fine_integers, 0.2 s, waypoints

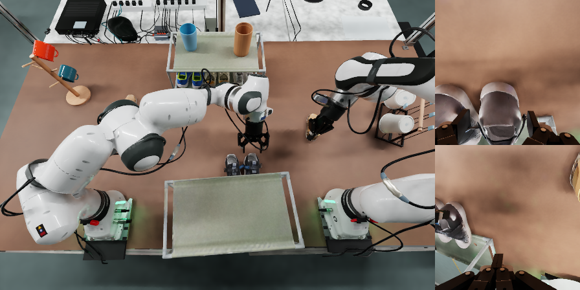R 272 -378 158, -48 38 -79, -3 -91 -42, 0. L 240 -137 67, -57 -3 -82, -2 -100 5, 75. Camera -50 18 932, 35 1 -94, -1 -100 -1
27237,-37835,15790,-26282,-1056,6896,0,23989,-13750,6684,29581,-578,-9239,7508

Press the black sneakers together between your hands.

23089,-33421,13093,-26329,-895,6883,2,24285,-12402,9813,29766,328,-9263,7512
